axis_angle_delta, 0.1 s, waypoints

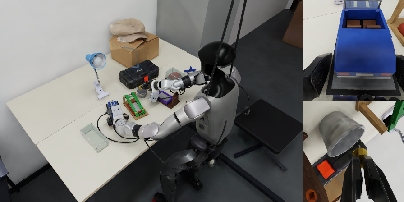R 430 45 73, 83 21 -51, 18 77 61, 5. L 406 272 13, 80 -38 -46, -43 -90 0, 82. Camera -321 718 961, 50 -50 -71, -70 -71 0

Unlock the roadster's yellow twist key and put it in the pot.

right position: -0.4 -0.2 -1.0; rotation: -0.10 0.99 0.11 1.1; gripper: 0.0
left position: 0.0 0.0 0.0; rotation: 0.05 0.70 0.71 0.5
